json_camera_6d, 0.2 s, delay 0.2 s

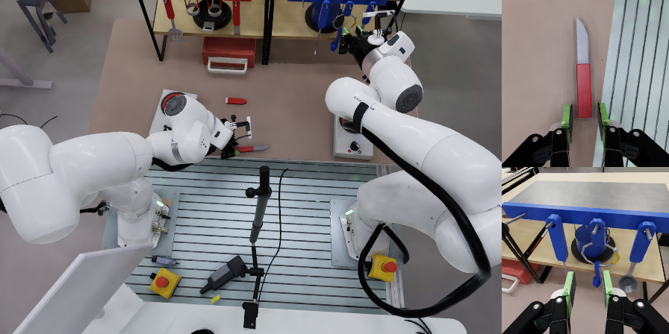R 299 -402 1026, -18 -74 64, 98 -17 7, 36. L -55 -66 1207, 43 28 86, 12 92 -36, 34. Camera 1130, 1 -36 -93
{"right": {"position": [0.299, -0.402, 1.026], "rotation": [-0.058, -0.645, -0.762, 0.982, -0.175, 0.073], "gripper": 0.036}, "left": {"position": [-0.055, -0.066, 1.207], "rotation": [0.897, -0.258, -0.359, 0.122, 0.924, -0.361], "gripper": 0.034}}

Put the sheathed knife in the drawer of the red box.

{"right": {"position": [0.299, -0.400, 1.026], "rotation": [-0.059, -0.645, -0.761, 0.982, -0.175, 0.072], "gripper": 0.036}, "left": {"position": [-0.050, -0.062, 1.218], "rotation": [0.896, -0.259, -0.362, 0.121, 0.924, -0.362], "gripper": 0.033}}
